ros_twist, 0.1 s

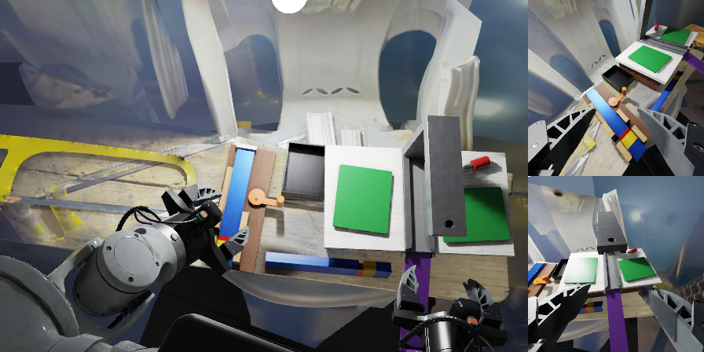R 253 -197 196, 80 12 -59, 15 -99 1, 79. L 247 143 149, 62 -31 -72, -52 -85 -9, 66. Camera 88 22 992, 27 10 -96, 35 -94 0

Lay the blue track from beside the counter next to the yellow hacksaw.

right_twist: {linear: {x: 0.000, y: 0.000, z: 0.000}, angular: {x: 0.00, y: 0.00, z: 0.00}}
right_gripper: {position: 0.079}
left_twist: {linear: {x: -0.021, y: -0.109, z: -0.074}, angular: {x: 0.16, y: 0.30, z: -0.64}}
left_gripper: {position: 0.058}
